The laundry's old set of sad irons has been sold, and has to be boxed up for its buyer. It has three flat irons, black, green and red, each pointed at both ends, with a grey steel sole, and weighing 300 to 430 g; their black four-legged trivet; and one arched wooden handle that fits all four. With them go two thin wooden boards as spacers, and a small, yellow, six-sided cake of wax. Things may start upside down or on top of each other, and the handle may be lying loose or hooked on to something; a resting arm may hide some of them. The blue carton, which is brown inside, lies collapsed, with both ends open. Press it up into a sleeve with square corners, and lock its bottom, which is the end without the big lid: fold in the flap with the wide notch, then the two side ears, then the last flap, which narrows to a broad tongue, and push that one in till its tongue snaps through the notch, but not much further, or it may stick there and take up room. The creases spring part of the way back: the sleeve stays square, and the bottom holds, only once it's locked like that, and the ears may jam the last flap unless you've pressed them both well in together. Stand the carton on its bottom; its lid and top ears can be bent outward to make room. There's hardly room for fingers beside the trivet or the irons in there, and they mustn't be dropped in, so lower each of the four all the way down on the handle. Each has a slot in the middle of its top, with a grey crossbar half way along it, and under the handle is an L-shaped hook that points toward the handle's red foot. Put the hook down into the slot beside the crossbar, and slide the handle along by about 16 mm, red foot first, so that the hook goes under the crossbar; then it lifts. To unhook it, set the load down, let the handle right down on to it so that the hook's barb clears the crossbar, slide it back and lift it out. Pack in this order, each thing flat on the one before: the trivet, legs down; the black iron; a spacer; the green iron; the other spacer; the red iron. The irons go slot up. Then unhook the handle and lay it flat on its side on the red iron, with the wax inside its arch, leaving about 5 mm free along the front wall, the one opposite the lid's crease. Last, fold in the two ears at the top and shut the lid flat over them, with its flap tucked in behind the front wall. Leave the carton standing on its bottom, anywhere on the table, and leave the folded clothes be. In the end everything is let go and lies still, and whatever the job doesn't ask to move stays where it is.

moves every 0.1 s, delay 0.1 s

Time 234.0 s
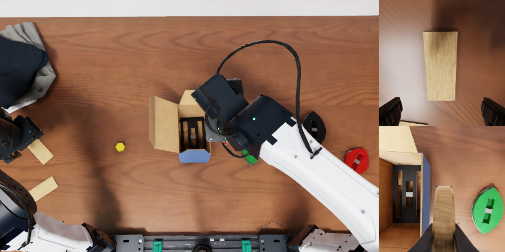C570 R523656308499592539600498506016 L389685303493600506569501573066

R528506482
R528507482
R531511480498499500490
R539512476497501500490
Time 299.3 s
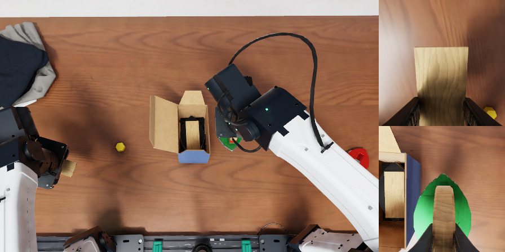C570 R526655310500594535600499505016 L418668287480597517530490595037

R496484514507499501490 L523484511501529504500
R497486512506499500490 L523484511501529504500
R500491509504500499490 L523484511501529504500
R502496506503501499490 L523484512501529504500
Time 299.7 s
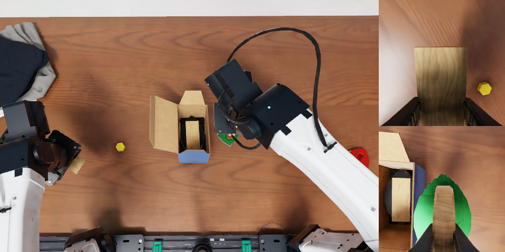C570 R525651312497592539600500507016 L425663290482595524556489582037

R502498504 L524484511502529504500
R502499502 L524484511502529505500
R502500501 L525484511502529505500
L525483511502529505500
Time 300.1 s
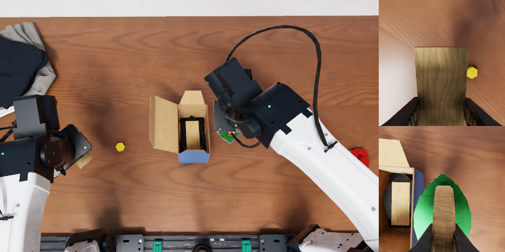C570 R525651313498591540600499506016 L433657294486594532577490563037

L525484511502529505500
L525483511503529505500
L526483511503529506500
L525485510502527506500
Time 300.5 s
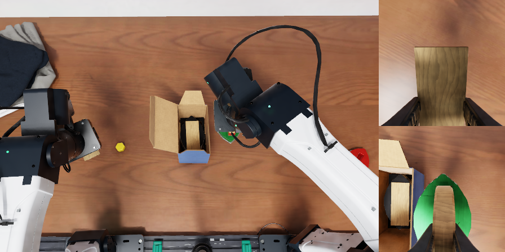C570 R525651313499591541600499506016 L441651298492592539592492538037

L522487509502524505500
L518491508501521504500
L512497505499514503500
L511499504499512503500
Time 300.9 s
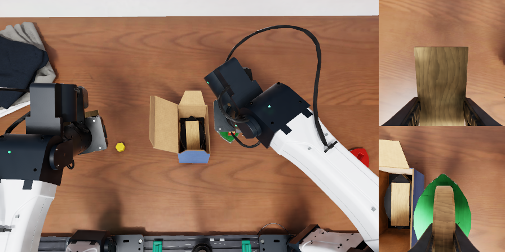C570 R525651313498591541600499506016 L446646301496589545599496517037

L511499504499511503500
L511498505499511503500
L510498505499511502500
L510499504499510502500
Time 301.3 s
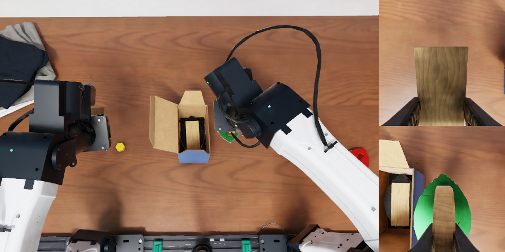C570 R525651313498591541600499506016 L449644302498589546600498507037

L510499504499510502500
L510499504499509502500
L507501503499507501500
L506503502498505501500
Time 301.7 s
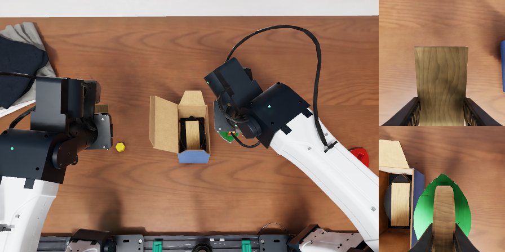C570 R525651313498591541600499506016 L451642303500588548600500500037

L505504501498504501500
L504504501498503501500
L503504501498503500500
L503504502498503500500
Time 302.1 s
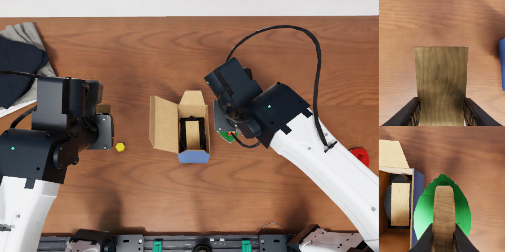C570 R525651313498591541600499506016 L451642303501588548600500498037

L503503501
L502502501
hold
hold
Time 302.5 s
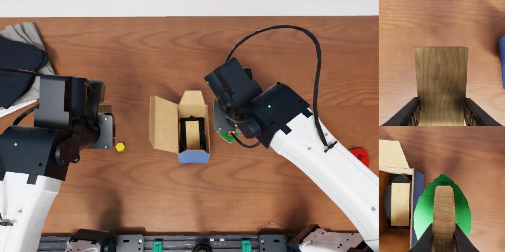C570 R525651313498591541600499506016 L452643303501589546600500496037

hold
hold
R485500498
R470500497500500501490
R459500498501501502490
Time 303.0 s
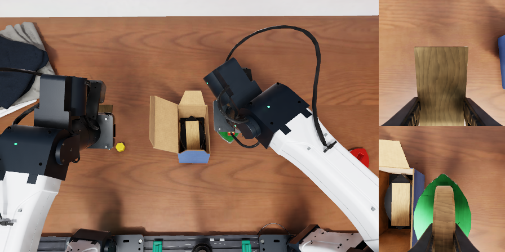C570 R524651313499591541600499506016 L452643303502589546600500496037

R457498498502502503490
R464496500502503502490
R470495502503504502490
R476495502503504501490
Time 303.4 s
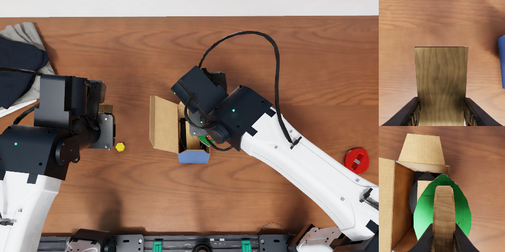C570 R511652311496591540600501507016 L452643303502589546600500496037

R480496501503503501490
R484495502502503501490
R489498502
R492501503
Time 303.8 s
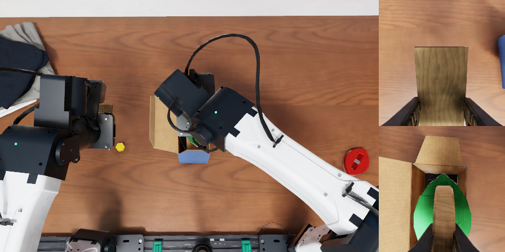C570 R505653311496591541600502505016 L452643303502589546600500496037

R494504502
R494506501
R495509500
R497511498
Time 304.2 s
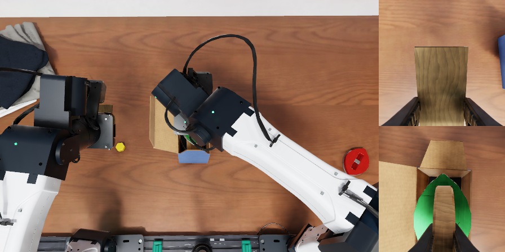C570 R503653312494590543600504504016 L452643303502589546600500496037

R499511497500500497490
R499509497500500497490
R500508498500500497490
R500507498500500497490
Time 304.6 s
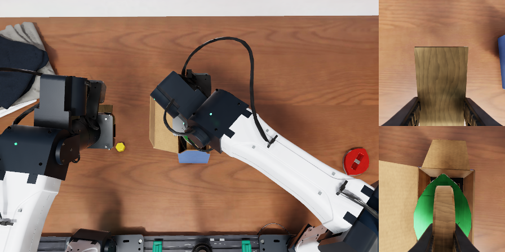C570 R503654312494590543600504504016 L452643303502589546600500496037

R500507498500500497490
R500506498
R500504499
hold
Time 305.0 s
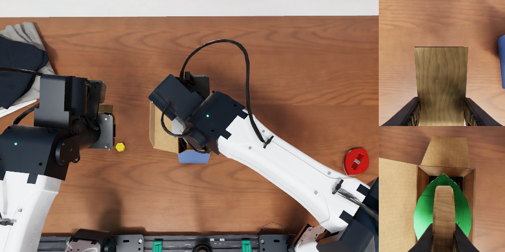C570 R503655312496590543600502504016 L452643303502589546600500496037

hold
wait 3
R500503500499500499490
R499506500
R499507500498500498490
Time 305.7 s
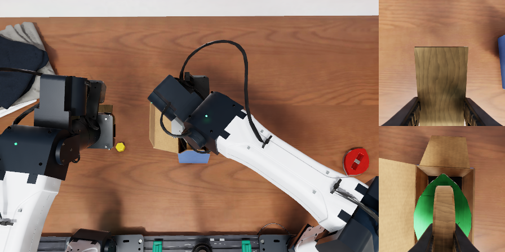C570 R503656312497590543600501504016 L452643303502589546600500496037

R500508500
R499508501498500498490
R500506500
R500507501498500498490
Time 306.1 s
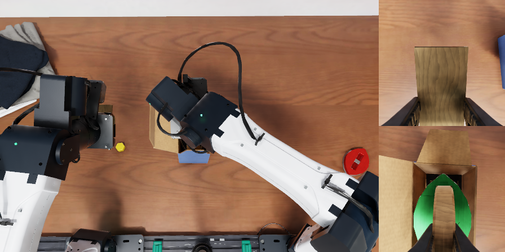C570 R502659312499591541600499504016 L452643303502589546600500496037

R500506501
R499506501498500499490
R500506500
R500507500
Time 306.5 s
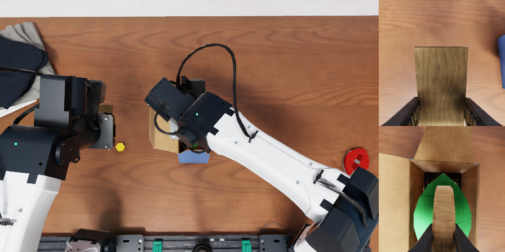C570 R502662312501592540600497504016 L452643303502589546600500496037

R500506500
R501507499
R501507499
R501506499
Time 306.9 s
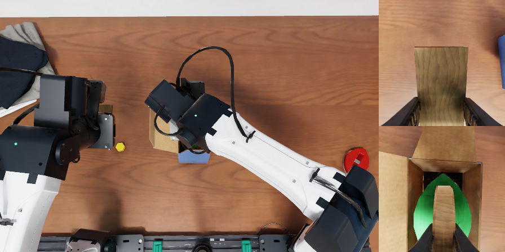C570 R502664312501592539600497504016 L452643303502589546600500496037

R501506500
R500507500
R500507499
R501507499
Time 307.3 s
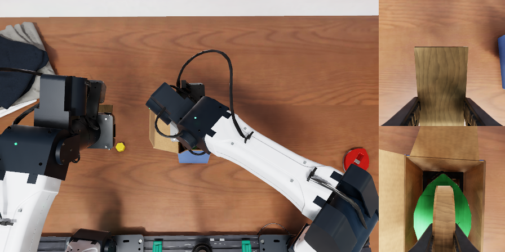C570 R502666312501592540600497504016 L452643303502589546600500496037

R501508499500500501490
R501507499
R501507498
R501506499
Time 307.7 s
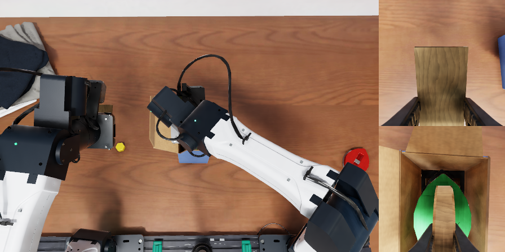C570 R503669312501592540600497504016 L452643303502589546600500496037

R500504500
R501505499
R500506499
R500505499
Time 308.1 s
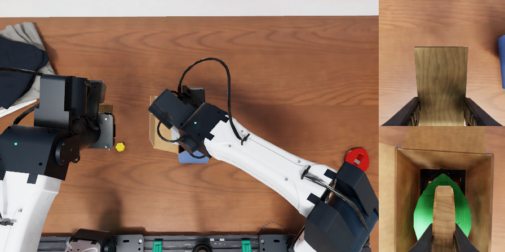C570 R503671312501592540600498504016 L452643303502589546600500496037

R501506499
R500507499
R500506499
R500506499
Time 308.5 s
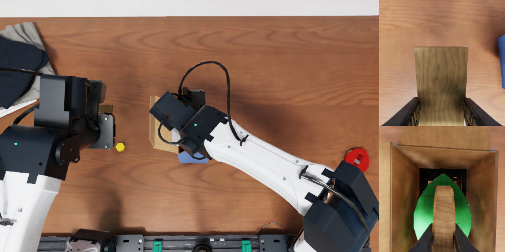C570 R503673312500592540600498504016 L452643303502589546600500496037

R500506499
R500507499
R500508499
R501510498
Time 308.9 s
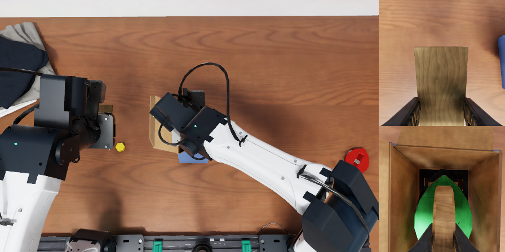C570 R502674312500591541600499504016 L452643303502589546600500496037

R502512498499500500490
R502513497
R500500500500500500490
hold
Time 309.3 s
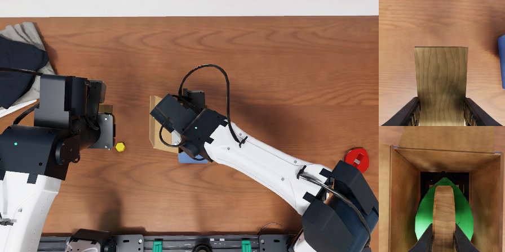C570 R502674313499590543600499504016 L452643303502589546600500496037

R500500500
hold
R500500502
R500500504
R500500506498500500490
R499500507497500500490
R498500509
R497500511
R497500512
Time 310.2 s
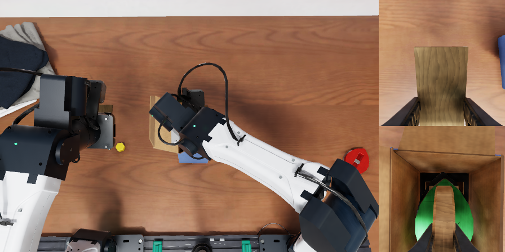C570 R502675313500591542600498503016 L452643303502589546600500496037

R497500512
R497500509
R498500507
R498500504
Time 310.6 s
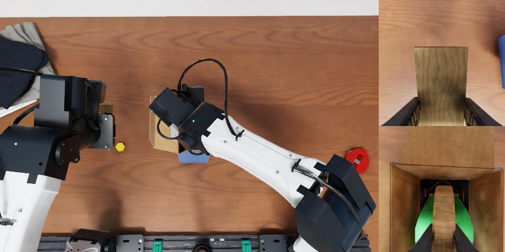C570 R502674315501591542600498503016 L452643303502589546600500496037

R498500504
R498500504
R498500504
R498501502
R498500502
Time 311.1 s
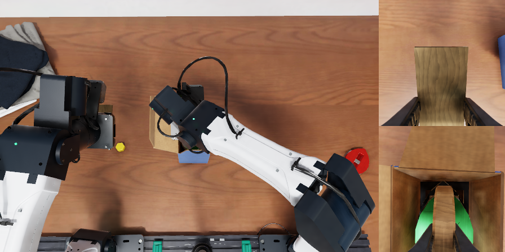C570 R502674316500591542600498503016 L452643303502589546600500496037

R498500501
hold
hold
hold
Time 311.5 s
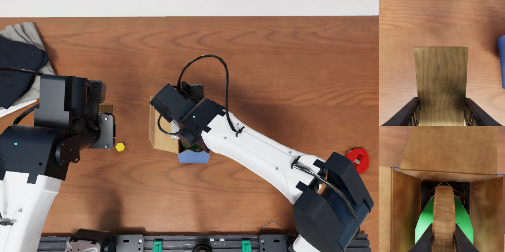C570 R502674317500591541600499504016 L452643303502589546600500496037

R499491500502500502490
R499481500503500504490
R499480500504500504490
R499479500504500505490
R499479500504500505490
R499480500504500504490
R498476498502500503490
R497471496501500501490
R497469494501500500490
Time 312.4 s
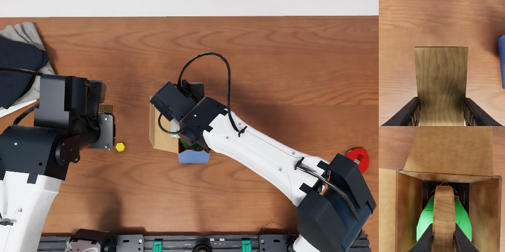C570 R501671317499591541600500504016 L452643303502589546600500496037

R499474493500500499490
R506472494 L514497502497501499500
R512467496500501500490 L529494504495503498500
R517463497 L539491508494503497500
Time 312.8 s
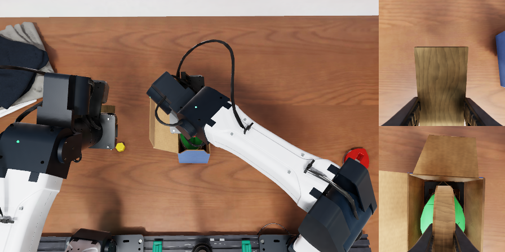C570 R502663316500592539600498504016 L455643303503590544600500493037

R513469498 L528492507496500497500
R524479498501502502490 L527492507496498498500
R534488494 L530492506495498499500
R546494490498502499490 L537491509495498499500
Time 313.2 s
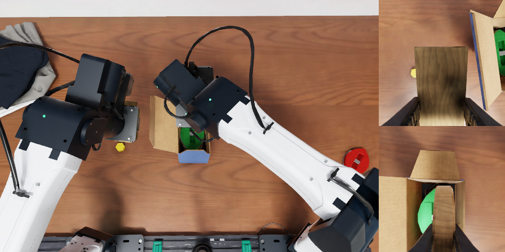C570 R507654317499591541600501502016 L467641305508593537599497487037

R537499489498501498490 L526494507496497499500
R536505488497501497490 L526497507496496500500
R540510486496501497490 L530498507495496500500
R547512486496503497490 L537500509495496501500
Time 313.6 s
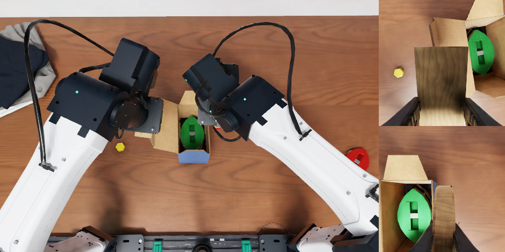C570 R519651316500591541600501498016 L479639307509595531599495485037

R536508489497502498490 L527502508496495501500
R534510488498502498490 L523510507496493501500
R537515487497502498490 L522517507496492502500
R544517486496504498490 L527524507495492503500
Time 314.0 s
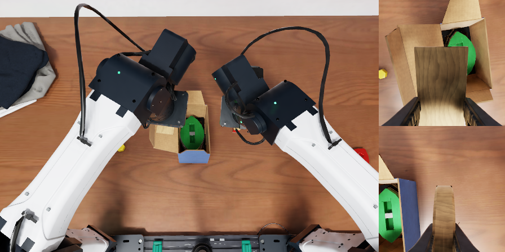C570 R531652315502591541600501493016 L490641309509596525599495486037

R534513488497502499490 L520520506496493503500
R532515488497502499490 L516522507498491502500
R535519487497503499490 L514525508499489502500
R542522485496505499490 L516533507497489503500
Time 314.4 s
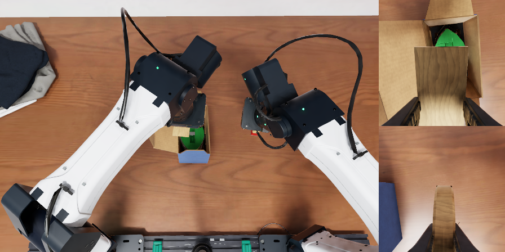C570 R543654314505591541599501487016 L498648310506598520600496491037

R532519486496503499490 L510532504496490504500
R531518486496503499490 L504529502497492504500
R533520487496504499490 L499526500498493504500
R540523485496506499490 L498528499498494504500
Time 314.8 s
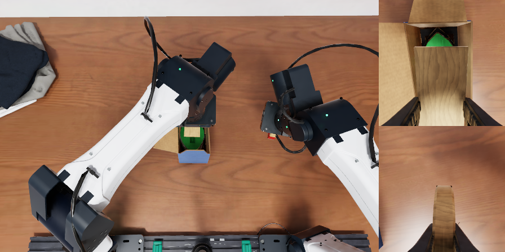C570 R556657312508591540598501479016 L503655312504598518600497498037

R529520486497504499490 L497526499498495504500
R529520486496504499490 L495519498498497504500
R532520486497505500490 L495513498499497504500
R539523485496507500490 L495510499499498504500
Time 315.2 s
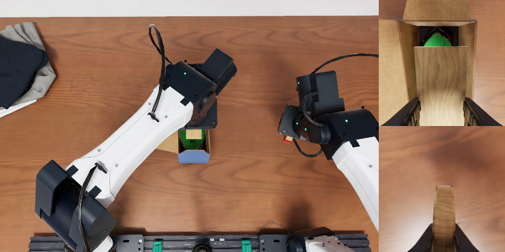C570 R567661311512591539596500470016 L503660312503598517600497500037

R528520485496505500490 L495510499499498503500
R526520486496504500490 L495510499499498503500
R530521486497505501490 L495510499499498503500
R537523484497507500490 L495508499499498503500
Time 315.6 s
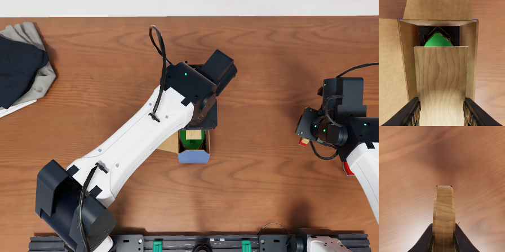C570 R580664310516591538592500461016 L503661312502599517600498501037

R526521485496505500490 L497506500
R524521485496504501490 L498503500
R528522486497505501490
R534525484496506501490
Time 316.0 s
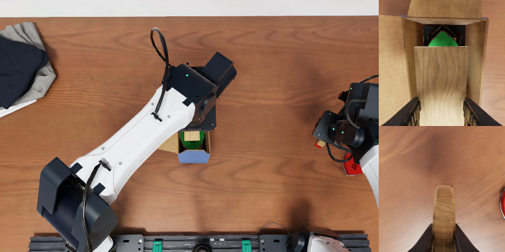C570 R592667309520590538588501452016 L502662312499599516600500502037

R523525485495503502490
R521527486494503502490
R521527486494503503490
R522527486494503503490
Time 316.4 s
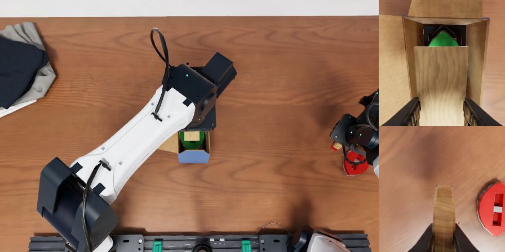C570 R604670307525589537583500444016 L502662312499599516600501502037

R517526486495502503490
R510524488495501503490
R506523488495500503490
R504522489495500503490
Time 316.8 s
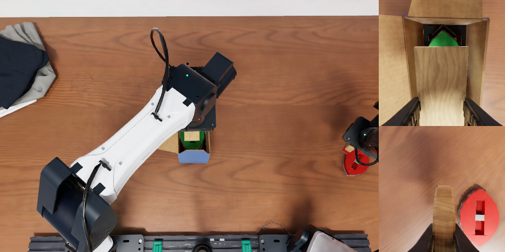C570 R613672306528589535580499440016 L502662312499599516600501502037

R502521489495500504490
R500521489495499504490
R500520490496499504490
R500518491496500503490
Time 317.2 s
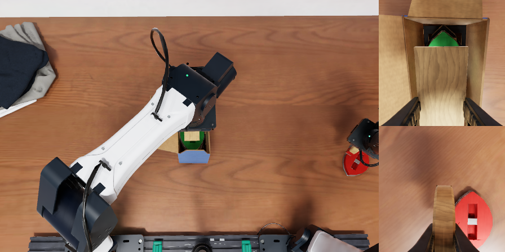C570 R616674305528589534579498439016 L502662312499599516600501502037

R499519490496500504490
R497518491496500504490
R495517491496499504490
R493516492496499504490
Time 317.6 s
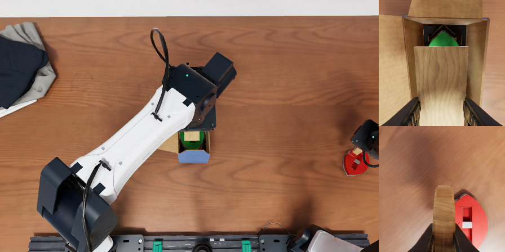C570 R618675304529590534578498438016 L502662312499599516600501502037

R492516492496499503490
R492515492496499503490
R492515492496499503490
R493513493497499503490
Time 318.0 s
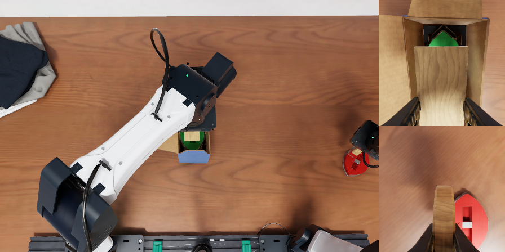C570 R618676304528590533578498438016 L502662312499599516600501502037

R495509495498499502490
R497505498
R499502500
hold
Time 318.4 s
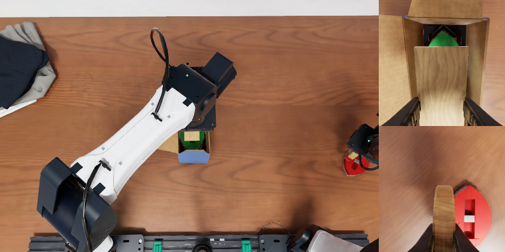C570 R617679302526591531579499438016 L502662312499599516600501502037

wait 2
L497510496499500501500
L495521492497500502500
L496526492
L500525496500500500500
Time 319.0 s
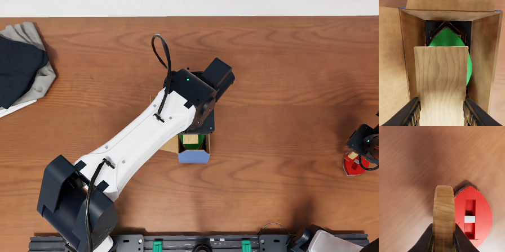C570 R617679302526591531579499438016 L501667310497599514600502502037

L504519502502499498500
L505514503503499498500
L504510503502499498500
L502512500
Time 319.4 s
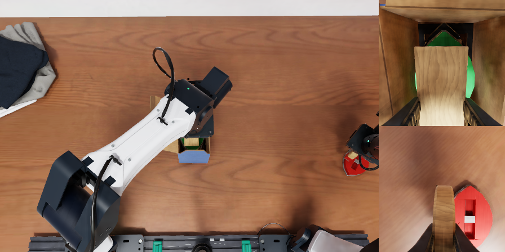C570 R617679302526591531579499438016 L502674311500599517600500503037

L501513499
L501513499
L501510498
L500509498
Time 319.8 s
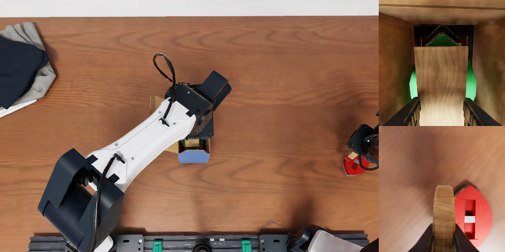C570 R617679302526591531579499438016 L502678312500598518600499503037

L501509499
L501510499
L502508500500499500500
L503504502501499499500
